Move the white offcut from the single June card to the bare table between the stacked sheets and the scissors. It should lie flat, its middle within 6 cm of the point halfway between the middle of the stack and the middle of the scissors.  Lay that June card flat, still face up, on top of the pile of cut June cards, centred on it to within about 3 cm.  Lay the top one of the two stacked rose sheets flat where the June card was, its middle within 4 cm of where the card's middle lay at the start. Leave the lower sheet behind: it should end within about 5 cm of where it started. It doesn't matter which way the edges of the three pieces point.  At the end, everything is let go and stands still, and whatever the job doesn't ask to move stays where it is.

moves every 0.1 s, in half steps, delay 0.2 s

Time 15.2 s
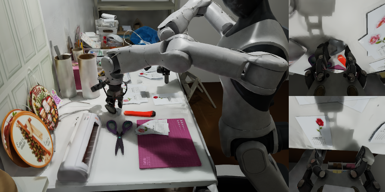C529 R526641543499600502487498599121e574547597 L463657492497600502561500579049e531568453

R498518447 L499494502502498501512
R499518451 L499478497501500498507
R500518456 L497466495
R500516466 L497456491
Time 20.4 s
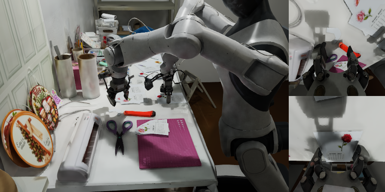C529 R532659526499600502495498600103e562546580 L469643489495598518587495550061e534549436

R557498512502514501500 L525498500511534510495e506492449
R557498512500514500500 L526496504511534510500
R534498505499508497500 L516498503506520506500
R527498502499506497500e512470481 L515498501506520506500
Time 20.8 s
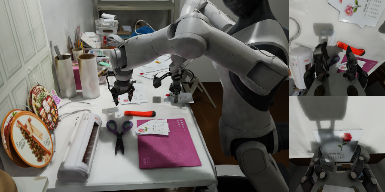C529 R544659528499600502507499600103e566543583 L473642490493596528597500525055e535546428

R526498504500510500500e516460471 L518498502509530511500
R518498508 L523498501510532514493
R508498502 L525498502510534514493
R501498498499498502518e508476475 L525498502510532514493e507508454
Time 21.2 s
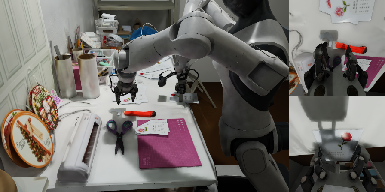C529 R549659529501600501512499599103e568539581 L476642491491593535600507507052e537545422

R501498498499498502519e508472469 L521498500508526513500e504512455
R495498503501500503512 L518500504508520509500
R494492500 L510500503503508503500
R494488498e511480485 L504502499
